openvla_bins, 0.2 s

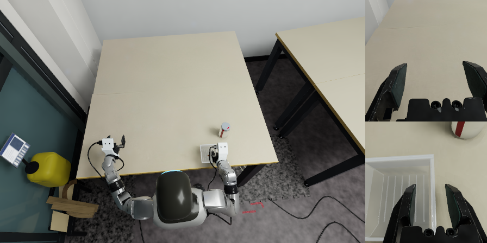R 190 172 1122, -9 -39 92, 100 0 9, 36. L -356 83 1062, -1 -77 64, 100 -3 -3, 71. Camera 1099, -2 -50 -86

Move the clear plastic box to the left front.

128 128 130 128 127 128 0 128 128 128 128 128 128 226
